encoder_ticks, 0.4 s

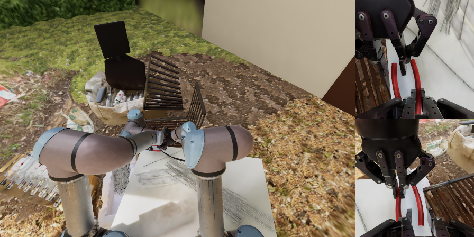R joints 97 -57 111 -165 -54 122, 584 116 34, 19 61 -77, 95 -30 0, 30. L joints 74 -66 108 -131 -101 -84, 560 182 31, -6 -17 -98, -93 36 0, 10. Camera -106 20 974, 71 -2 -71, -4 -100 -1
3153,1404,3316,176,1435,3436,30,2893,1292,3281,558,904,1093,10

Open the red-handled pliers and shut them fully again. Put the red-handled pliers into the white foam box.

3125,1343,3341,230,1444,3403,30,2893,1291,3281,559,903,1094,0
